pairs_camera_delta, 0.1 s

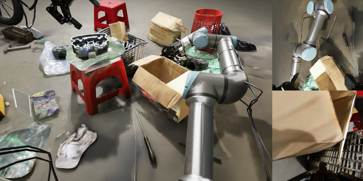R 155 -221 1162, -83 39 41, -56 -67 -49, 0. L -141 -223 532, 70 55 45, -71 50 49, 88. Camera 759, 1 -75 -66

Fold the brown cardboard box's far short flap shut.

R: position x=-1 y=+0 z=+0 rotation rx=-0.1 ry=+0.0 rz=+0.2 grip=+1 | L: position x=+0 y=+0 z=+0 rotation rx=+0.0 ry=+0.1 rz=-0.1 grip=-1
